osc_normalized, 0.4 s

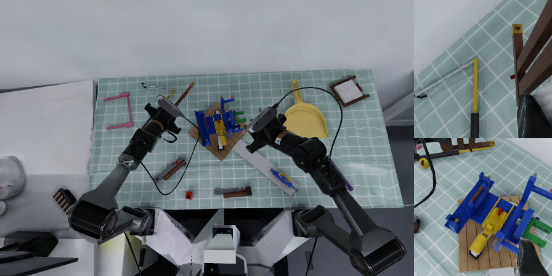R 275 -96 307, 55 53 -64, 70 -71 1, 22. L 382 184 190, 72 -18 -67, -54 -75 -38, 15. Camera 0 -11 1062, 30 6 -95, 1 -100 -6

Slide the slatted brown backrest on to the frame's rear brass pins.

[0.000, 0.000, 0.000, 0.000, 0.000, 0.000, 0.55, -0.045, 0.015, -0.008, 0.300, -0.161, -0.302, 1.00]
